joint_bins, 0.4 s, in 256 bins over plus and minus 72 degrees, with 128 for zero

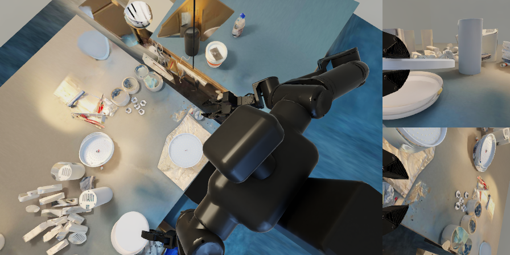R joints 50 -62 13 -133 -30 5 -13, 252 -163 137, 66 48 -57, 58 -81 0, 41. L joints 64 42 -14 -112 -17 37 65, 104 469 103, 82 52 -25, -22 -13 -97, 15. Camera 119 109 1140, 13 -16 -98, -78 -63 0

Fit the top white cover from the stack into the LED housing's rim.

128 128 128 128 128 128 128 102 151 167 136 125 111 113 127 1
